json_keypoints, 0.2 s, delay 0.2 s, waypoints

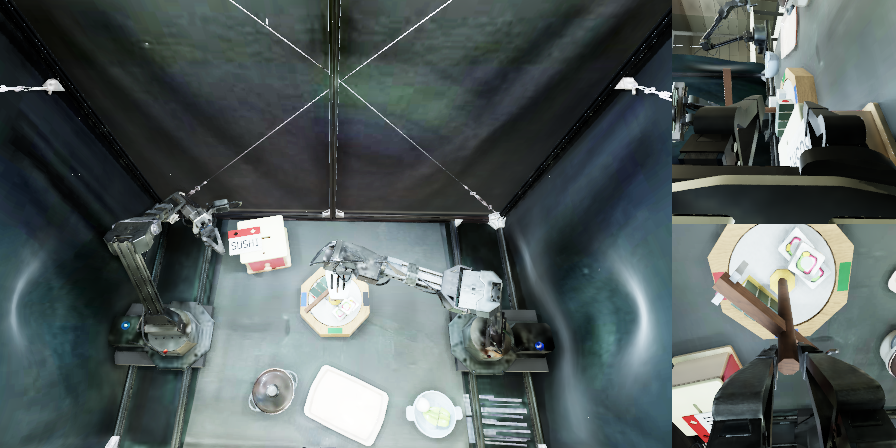R 116 -12 237, 0 1 -100, -100 2 0, 15. L 245 351 141, -68 -70 -20, 9 20 -98, 31. Camera -206 -10 1247, 44 0 -90, 2 -100 1
{"right": {"points": [115.8, -12.8, 356.8, 133.4, -12.5, 236.8, 98.5, -11.8, 236.8]}, "left": {"points": [326.8, 434.9, 165.2, 247.1, 355.8, 115.8, 242.5, 345.8, 165.9]}}

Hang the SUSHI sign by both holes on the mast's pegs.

{"right": {"points": [115.0, -13.2, 356.8, 125.9, -12.3, 236.9, 105.9, -12.0, 236.8]}, "left": {"points": [338.4, 441.8, 153.4, 259.1, 358.2, 111.6, 256.6, 350.8, 161.1]}}
